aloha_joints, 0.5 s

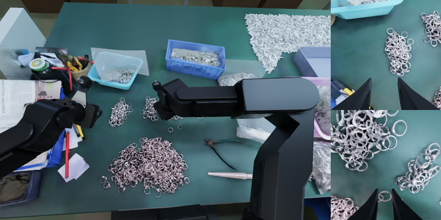R joints 72 164 -81 -103 -118 -57 77, 520 -21 41, 0 0 -100, 44 -90 0, 19. L joints -61 -117 77 123 105 34 -63, 524 237 105, 47 -22 -85, -42 -91 0, 37. Torso joints 240. Base. Camera 264 46 583, 46 -9 -88, -9 -99 6
[-1.065, -2.050, 1.345, 2.139, 1.841, 0.594, -1.103, 0.37, 1.252, 2.857, -1.414, -1.791, -2.051, -0.996, 1.337, 0.19, 0.240, 0.000, 0.000, 0.000]

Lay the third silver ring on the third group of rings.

[-1.065, -2.050, 1.345, 2.139, 1.841, 0.594, -1.103, 0.38, 1.226, 2.798, -1.338, -1.730, -2.060, -0.861, 1.329, 0.00, 0.240, 0.000, 0.000, 0.000]
